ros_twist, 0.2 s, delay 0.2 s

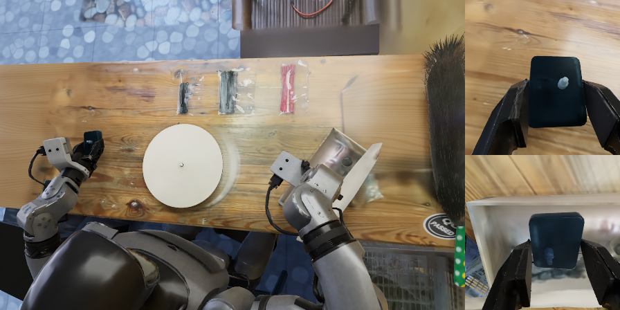R 252 -188 55, 0 0 -100, 98 -22 0, 45. L 145 347 60, 71 35 -61, 49 -87 6, 47. Camera 221 -146 708, 5 22 -97, 39 -90 -19

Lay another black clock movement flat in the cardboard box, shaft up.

right_twist: {linear: {x: -0.004, y: 0.000, z: -0.019}, angular: {x: 0.00, y: 0.00, z: 0.00}}
right_gripper: {position: 0.030}
left_twist: {linear: {x: 0.039, y: -0.033, z: 0.003}, angular: {x: 0.00, y: -0.05, z: -0.14}}
left_gripper: {position: 0.030}
